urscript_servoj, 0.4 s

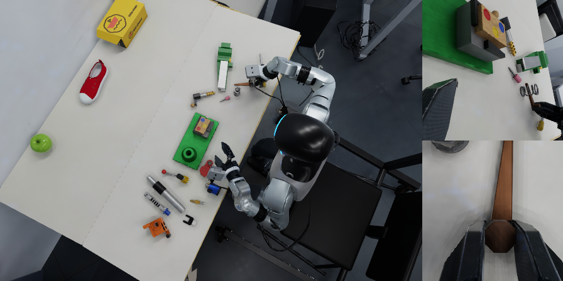R joints -7 -65 -2 -7 26 48 45, 256 -284 15, 42 29 -86, 58 -81 1, 17. L joints 11 14 12 -48 -100 51 34, 227 68 110, 77 -56 -31, -3 -51 86, 80. Camera 156 274 1159, 11 -21 -97, -88 -47 0
servoj([-0.1239, -1.1292, -0.0321, -0.1186, 0.4594, 0.8321, 0.7782]) # right
rq_move(200) # right
servoj([0.1857, 0.2401, 0.2078, -0.8368, -1.7403, 0.8854, 0.5963]) # left
rq_move(0) # left

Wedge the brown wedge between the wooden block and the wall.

servoj([-0.2538, -1.3009, -0.0195, -0.1522, 0.4881, 0.8569, 0.9700]) # right
rq_move(255) # right
